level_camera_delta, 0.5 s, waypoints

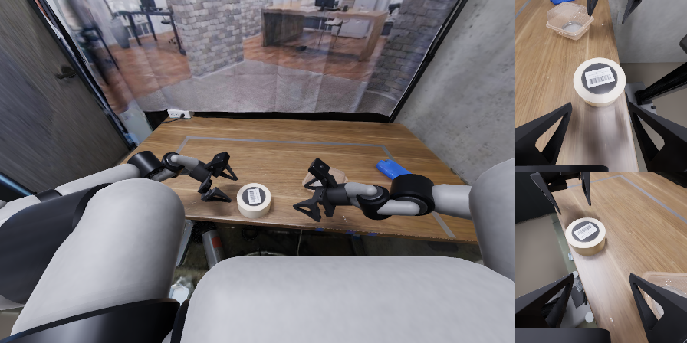R 139 409 297, -67 62 40, 52 1 85, 89. L -86 428 341, 78 62 -9, -12 0 -99, 89. Base. Camera 509, 0 71 70, 100 0 0

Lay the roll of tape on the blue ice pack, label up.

R449508498500494501501 L500500500500500500501 B500500500
